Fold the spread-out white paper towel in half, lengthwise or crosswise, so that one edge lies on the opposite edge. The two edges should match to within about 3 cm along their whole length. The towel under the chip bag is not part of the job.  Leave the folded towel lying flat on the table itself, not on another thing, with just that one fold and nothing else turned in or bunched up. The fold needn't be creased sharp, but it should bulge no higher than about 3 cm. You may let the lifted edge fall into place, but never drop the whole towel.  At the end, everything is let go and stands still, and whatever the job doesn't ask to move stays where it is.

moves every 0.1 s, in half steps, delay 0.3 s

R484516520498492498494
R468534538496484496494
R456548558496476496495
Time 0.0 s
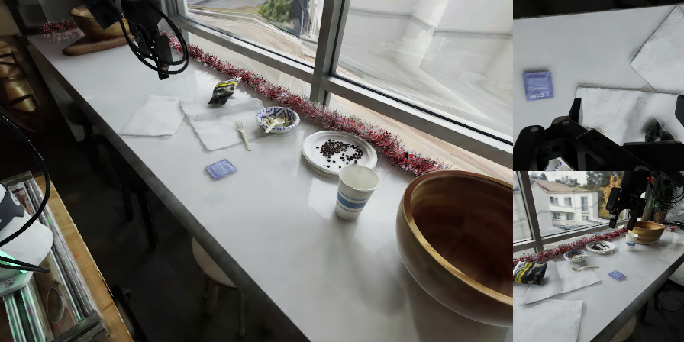C542 R441567409492598521439479576088e371461313

R462544552498478496500
R462548556498478496493
R464548558498476496493
R458552566498472494500
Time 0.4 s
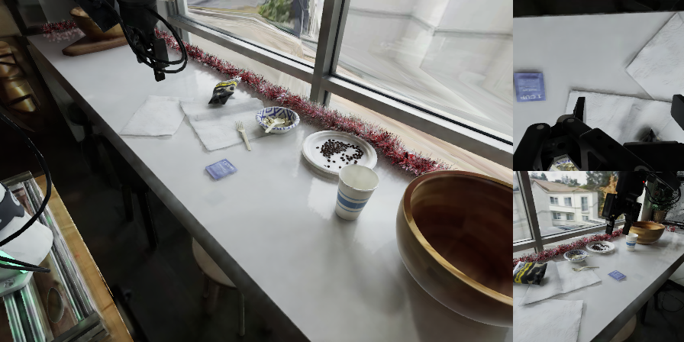C542 R437571413492598518434481572082e372461316

R466540558498478496500
R466542562498476496494
R466542566496476496494
R462548574496472494500
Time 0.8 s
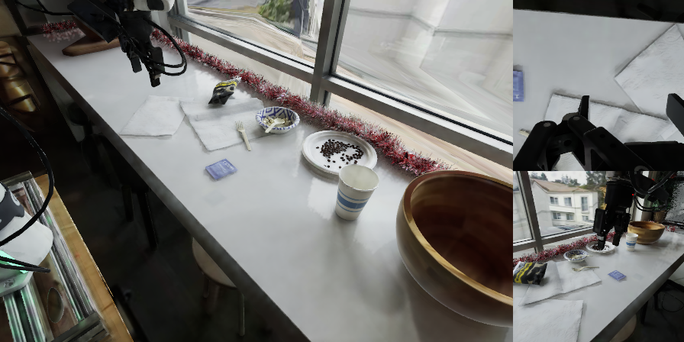C542 R430578420492599515426484565074e376460322

R472540562496476496500
R470542564496476496494
R470544566496474494494
R464550574496472494495
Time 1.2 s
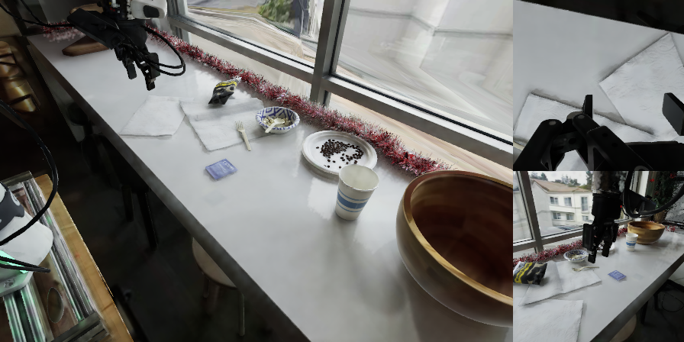C542 R423585427492599512419486557068e380460329

R470540564498476494500
R468544566498476494494
R468546568496476494494
R462550576496474494494
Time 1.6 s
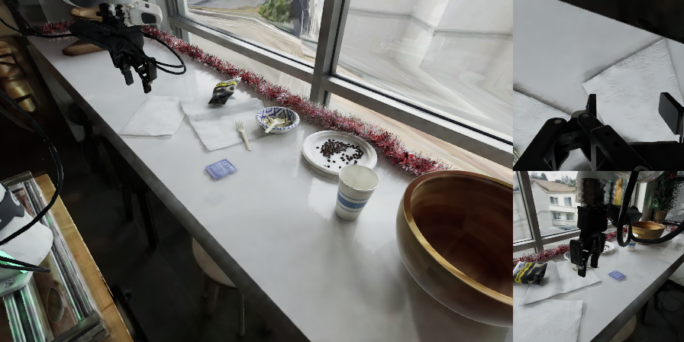C542 R418590434493599509413489548062e384460337

R468542566496480496500
R466544570498480496493
R464548572498480494493
R460552578496476494495
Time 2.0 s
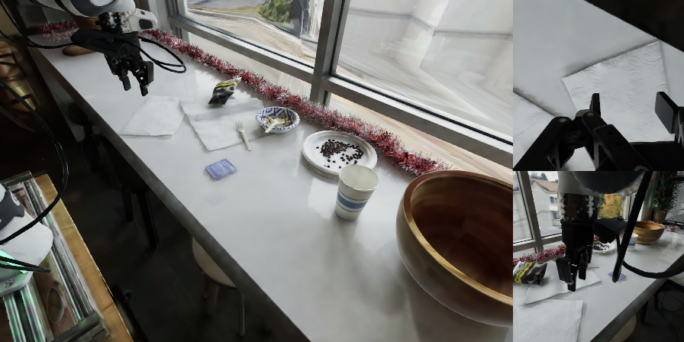C542 R411598442494600506407493535056e388463347

R466542566498482496500
R464546568498480496494
R466550570496478494494
R462556576496476492500
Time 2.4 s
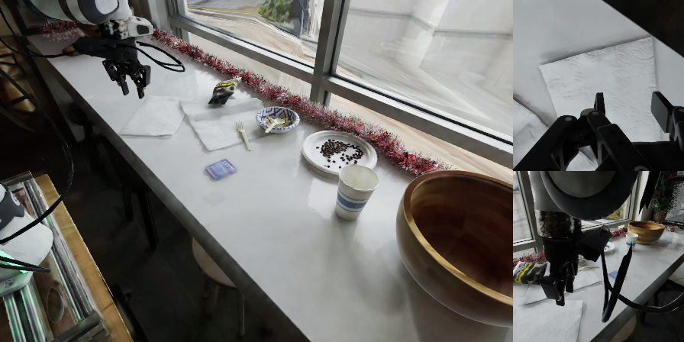C542 R405604450496600504403495524049e391466356

R470544562498482494500
R468550562498486496500
R472552562498488496500
R472554566498490496500
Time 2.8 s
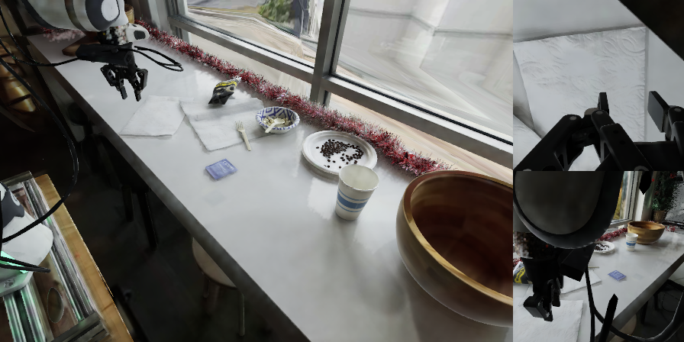C542 R399611457498600501401497513043e394471366

R478546558500492496500
R484544550500496496500
R492538544
R496534540
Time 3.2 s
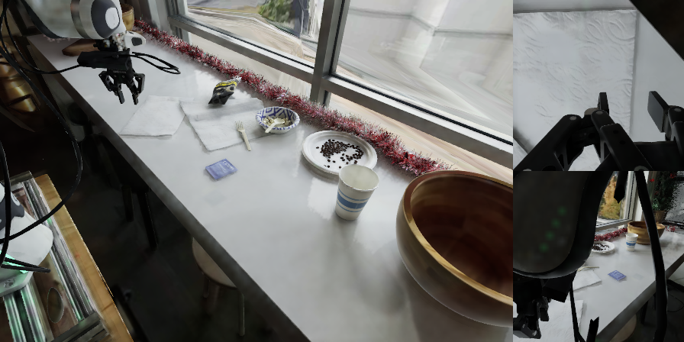C542 R393618464498600500400498506043e395477374

R496530536
R498526532
R498520530
R500518528
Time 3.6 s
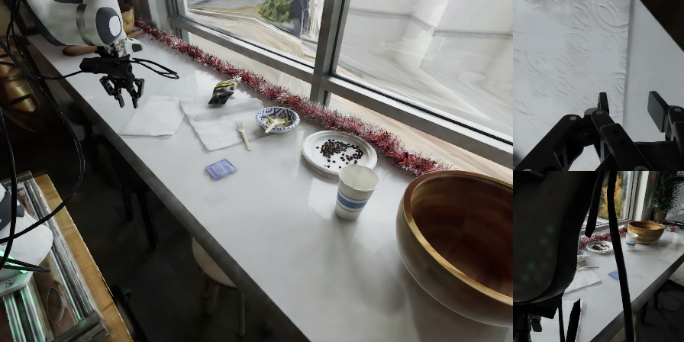C542 R390624468498600499400498505043e395482380

R500516528
R500516526
R502514524
R504510520
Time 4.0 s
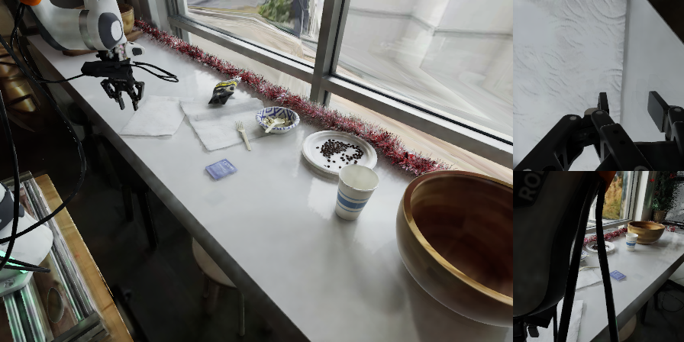C542 R389627470498600499400498505043e395484382

R506504518
R506502516502500494500
R508500516502500494500
R506500516
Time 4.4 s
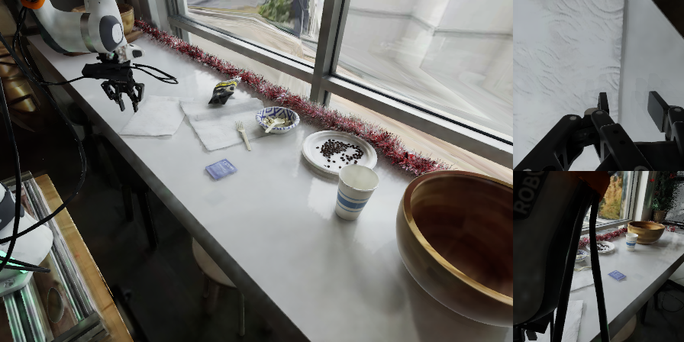C542 R388629471498600499400498505043e395486384

R504500512
R502500508
R502500504
hold
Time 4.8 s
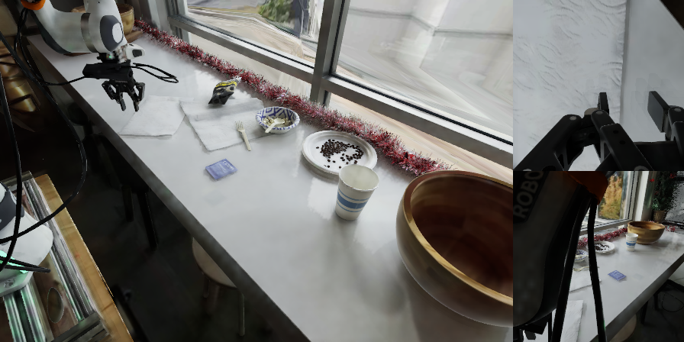C542 R389629472499600499400499504043e394486385

hold
hold
hold
hold
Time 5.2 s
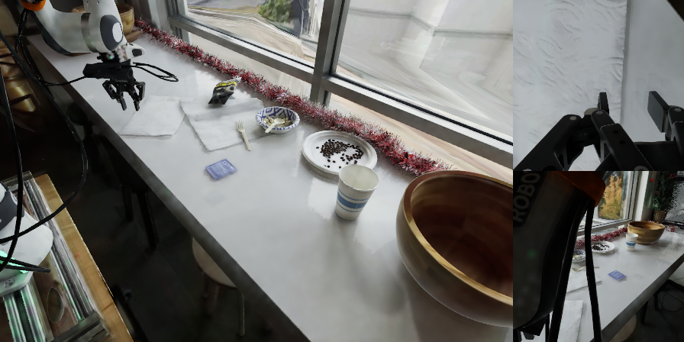C542 R389629473500600500400500505043e394487385

R502506498
R504510498
R504514498
R506516500
R506518502
R506516502
R504518504
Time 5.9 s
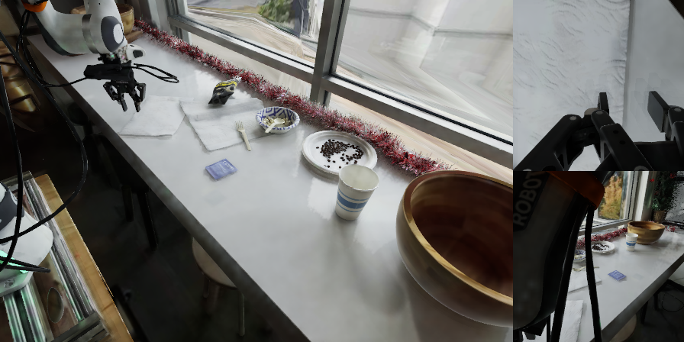C542 R389630473500600499400500505043e394487386

R502518504
R500516504
R500516504
R500518504
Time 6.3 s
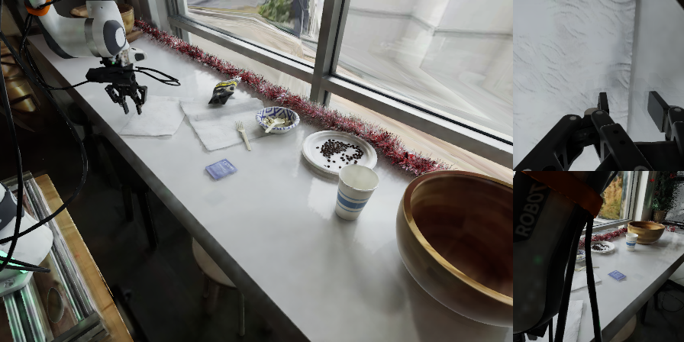C542 R390633473500600499400500505043e394489387

R500516504
R500518504
R500500500
hold
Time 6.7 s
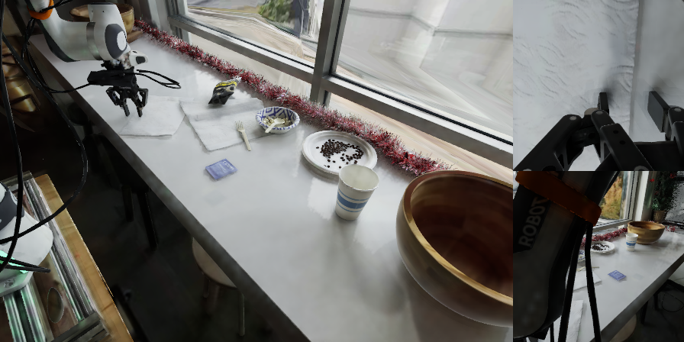C542 R390635472500600499400500505043e395490388

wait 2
R500496500
R500490500
R500490498500500500460
R500490498500500500460
R500492498500500500460
R498494494498500500470
R498494494498500500478
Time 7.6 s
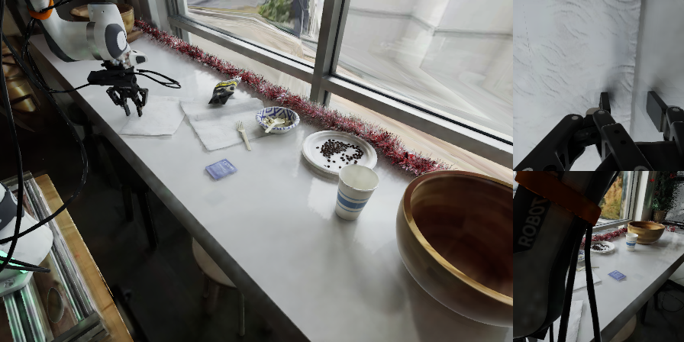C542 R390635473500600499400500505036e395490388

R498496492498500500488
R498496492498500500492
R498496492498500500492
R498496492498500500492
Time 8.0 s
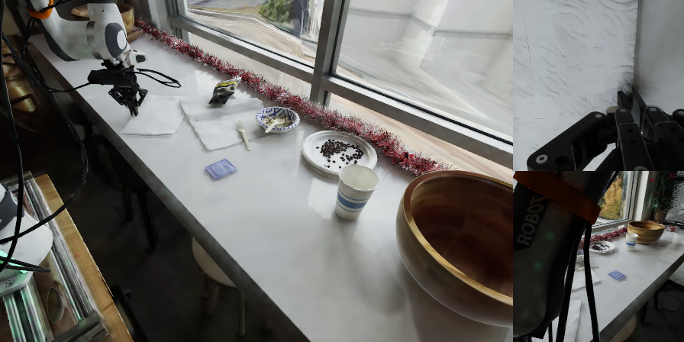C542 R390634474501600500400501505009e395490388

R498496492
R500496494
R500496494
R500496498
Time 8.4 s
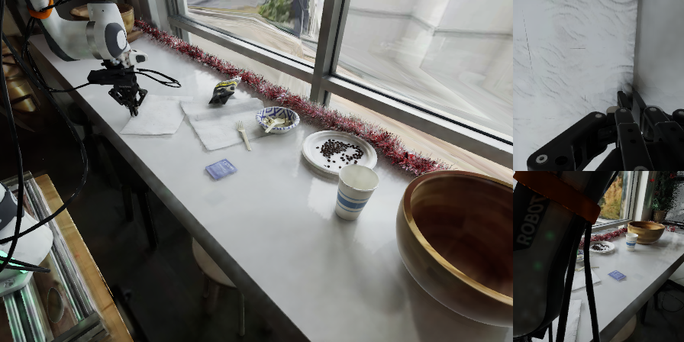C542 R390634473501600499400501504009e395490387

hold
hold
hold
hold
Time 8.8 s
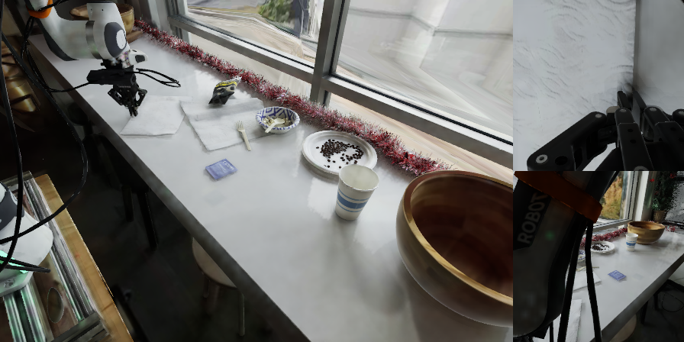C542 R390634473501600499400501504009e394489387

hold
hold
R474494518
R450488534502500502492
R442486542
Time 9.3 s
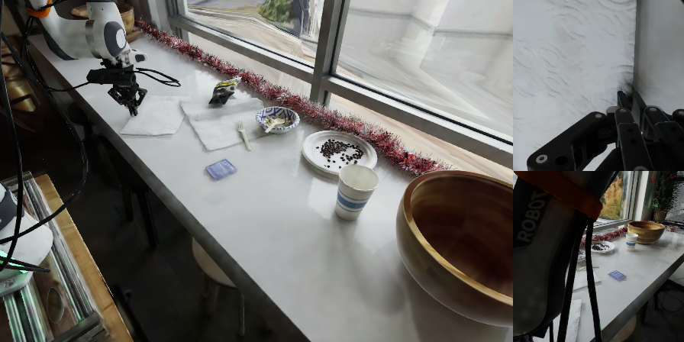C542 R390634473501600499400501504009e394489387

R430480554
R430480562
R434482564
R452462564
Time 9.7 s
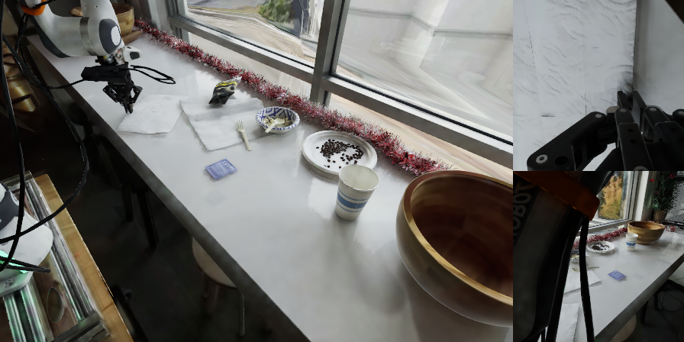C542 R385632475501600499400501504009e392489387

R468444562
R510432548
R542424534
R572438518500502508492
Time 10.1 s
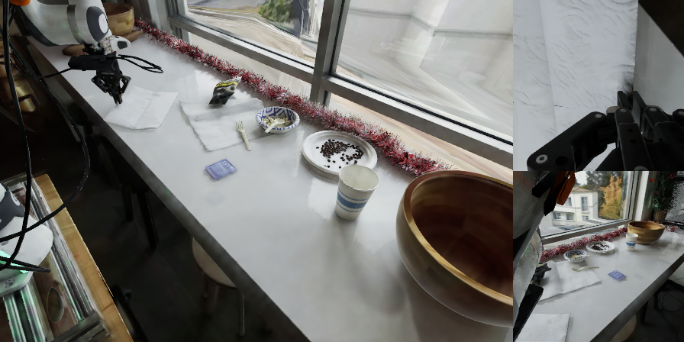C542 R375625482501600500400501503009e388489388

R590456508500500514492
R574478504500498514492
R564504502502498526492
R552520502502496538492
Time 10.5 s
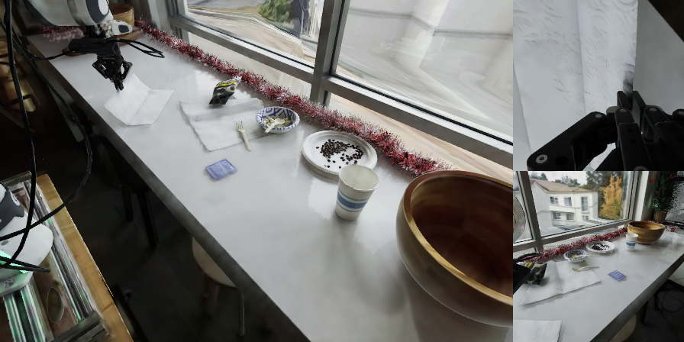C542 R380615486500600500400500506009e389487386

R542532504504496550492
R544542508504496554492
R540544512506498556492
R534542520506498558492
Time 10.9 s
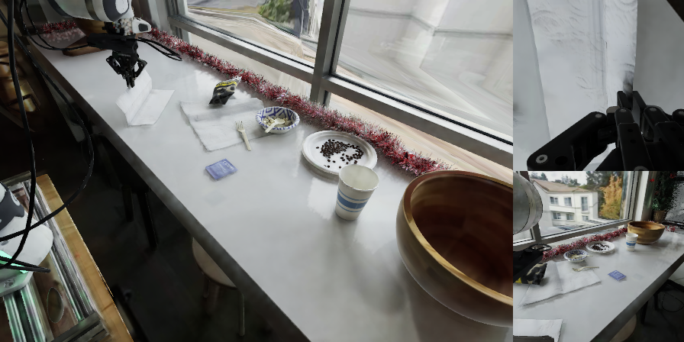C542 R390613485487599500401487506009e397486384

R526536526508498558492
R524532530508498560492
R522526532508498560492
R524524534510500560492
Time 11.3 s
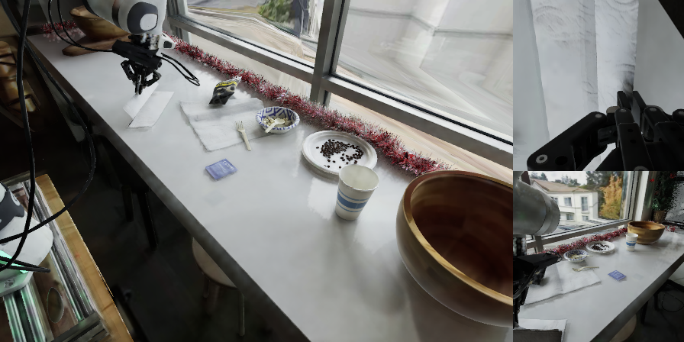C542 R396617482462592500408462506009e410491383

R526520536510502560492
R528520536510502560492
R538518534510504558492
R548520534510504554492
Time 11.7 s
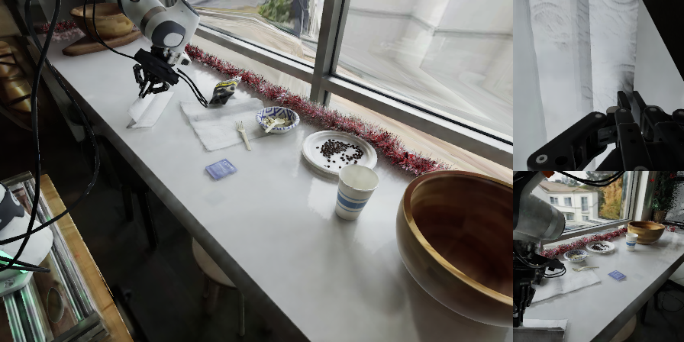C542 R398620482440580499420441505009e421500384

R562522532510504536492
R570526530510506518492
R568524528508504504492
R556518524506504498492
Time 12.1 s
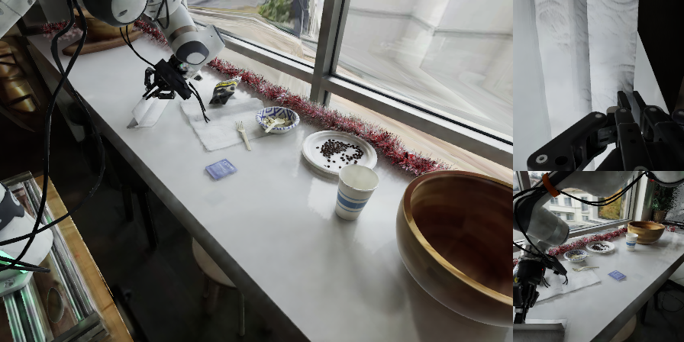C542 R401621482420560500440420505009e431515384

R550518518506502490492
R548524512504500486492
R546530506502500482492
R546532506502500480492
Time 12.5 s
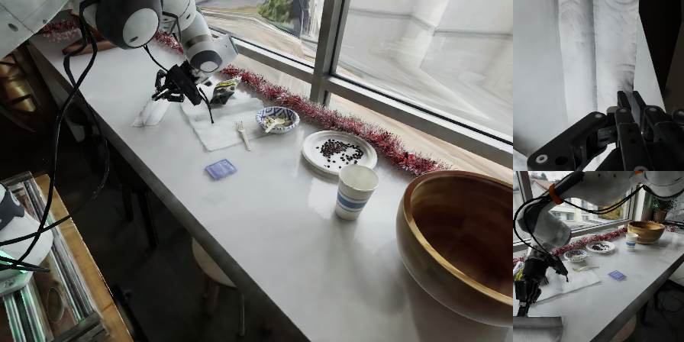C542 R408623484417556503444417504009e434522384

R546534506502500478492
R546532506500500476492
R546528506500500476492
R540526506500502480492
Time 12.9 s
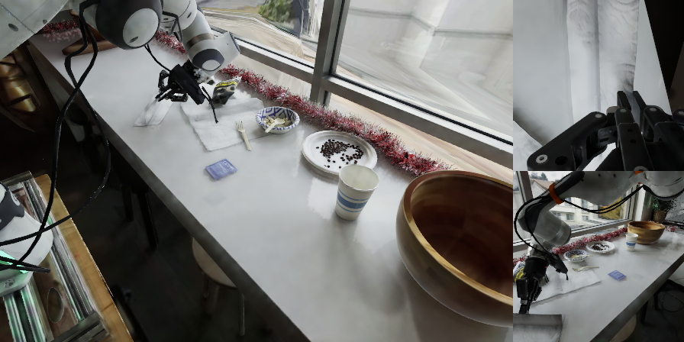C542 R410624484419558503442419504009e434522384

R536524506500502482492
R530522504500502486492
R530520502500502488492
R528520502500504488492
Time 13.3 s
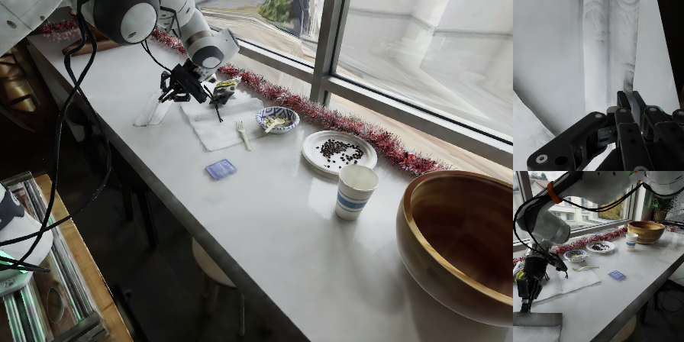C542 R413625485423563502437423503009e433521385

R528520502500504490492
R522516500500502492492
R514510500
R506504502
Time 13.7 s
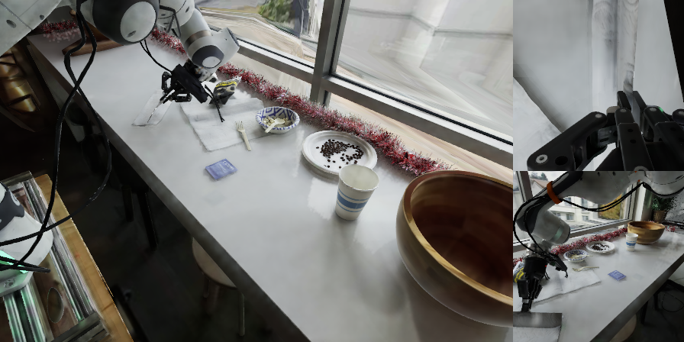C542 R414626485424566503435424503009e433521385

hold
hold
hold
hold
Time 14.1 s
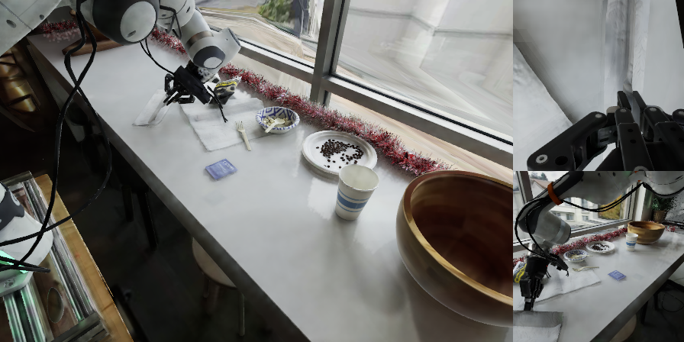C542 R417628485426568503432426503009e433521385

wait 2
R500500500500500500517
R500500500500500500517
R500500500500500500516
R500500500500500500507
hold
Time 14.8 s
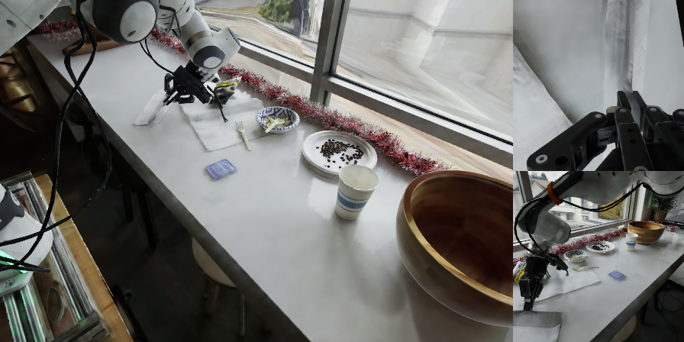C542 R416628485427568503432426503009e433521385

hold
hold
hold
hold
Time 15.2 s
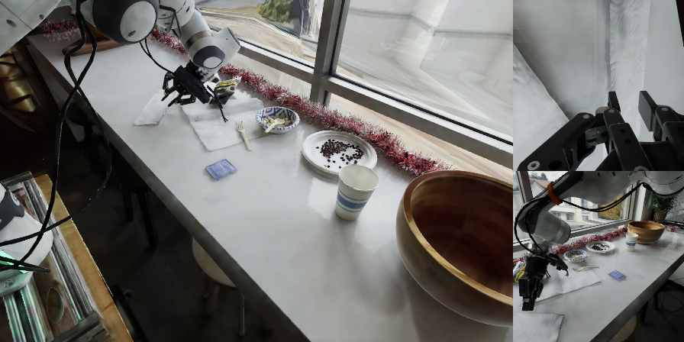C542 R416628485427568503432426503026e433521385

hold
hold
R508488500500500500515
R518478500500500500515
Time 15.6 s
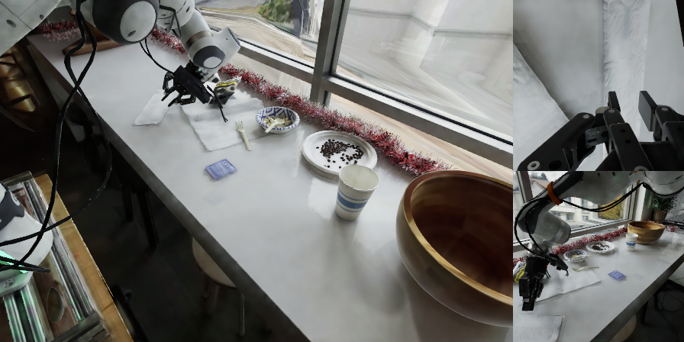C542 R416628485427568503432426503026e433521385

R528448498498500490527
R536420494498500482518
R532384490496498468532
R524362484494498458526
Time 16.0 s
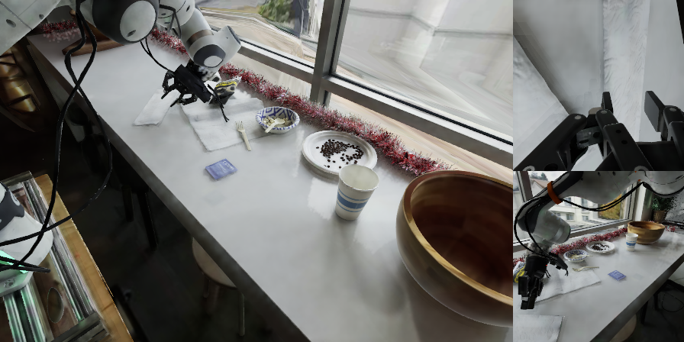C542 R418627486427569504432427503039e432520385

R510350476494498450533
R500350474494498444524
R494398470496500458516
R494450466496500476507
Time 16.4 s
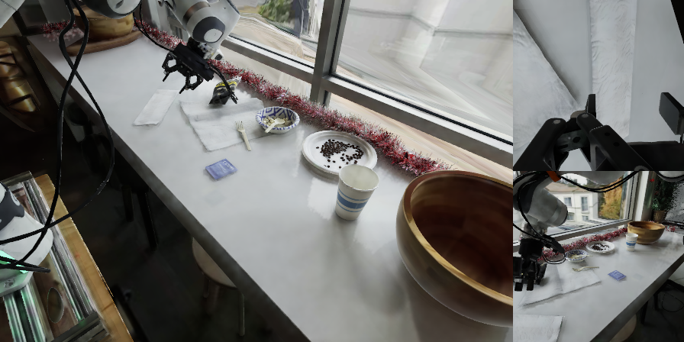C542 R423614488436576504424435504063e430511383

R500496466496500490500
R506524470
R508530480
R502524486
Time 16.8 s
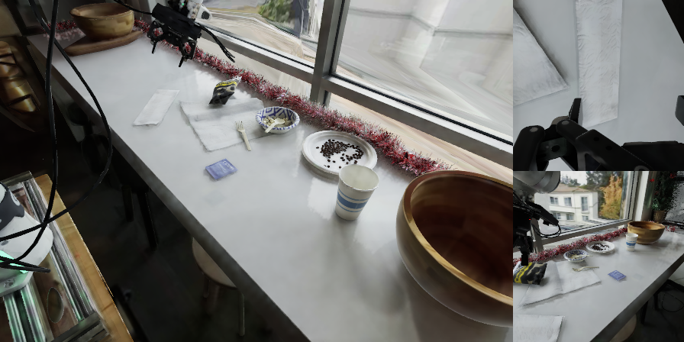C542 R423592488455589503411455503088e419492379

R498512494
R496504498
hold
hold
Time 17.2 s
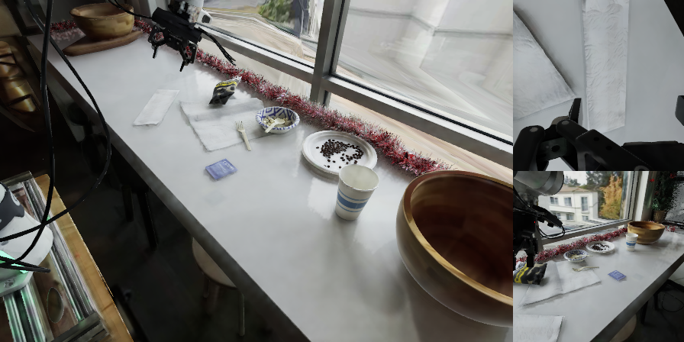C542 R424595485456590501410456505088e419491378

R500496502
R498496502
hold
hold
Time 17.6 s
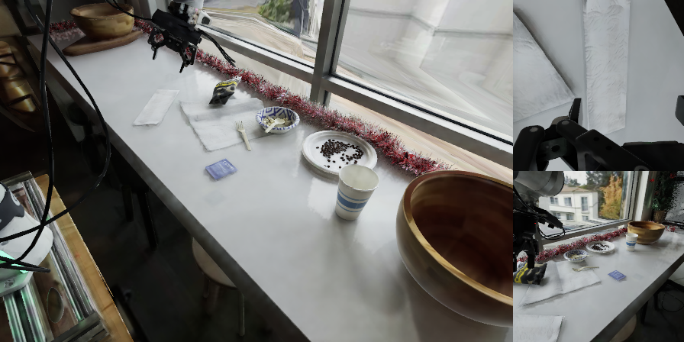C542 R424596485456590501410456505088e419491378

hold
hold
hold
hold
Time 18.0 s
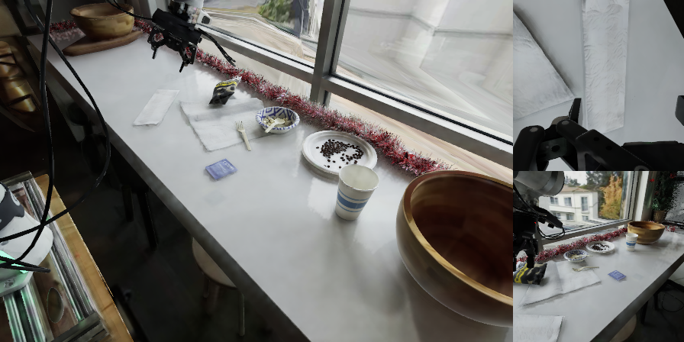C542 R424595485456590502411456504088e419491378

hold
hold
hold
hold
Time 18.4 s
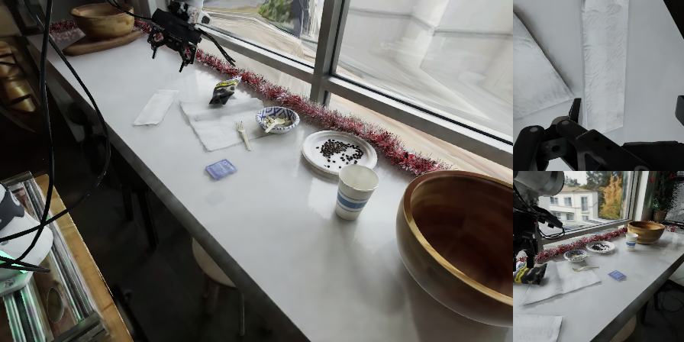C542 R423595485456590502411456504088e419491378

hold
hold
hold
hold
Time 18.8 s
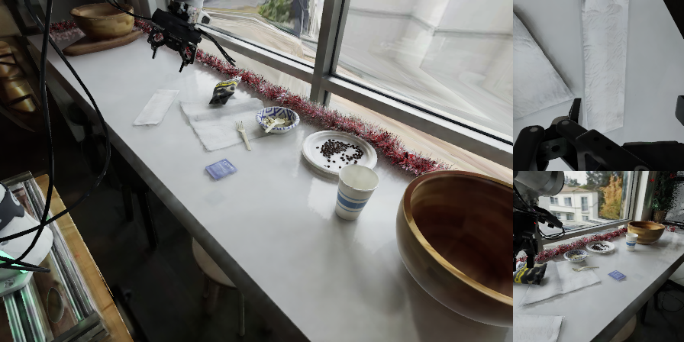C542 R423595485456590502411456504088e419491378

hold
hold
hold
hold
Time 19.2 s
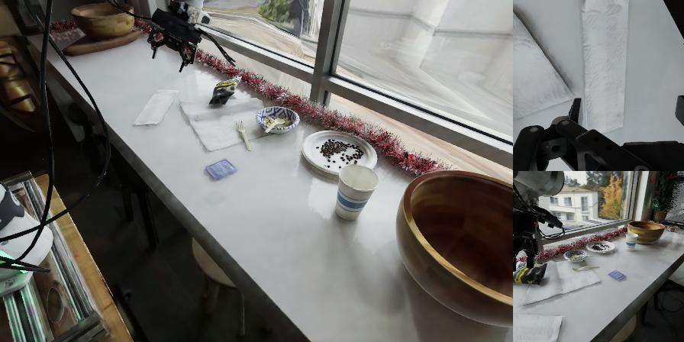C542 R423595485456590502411456504088e419491378

done
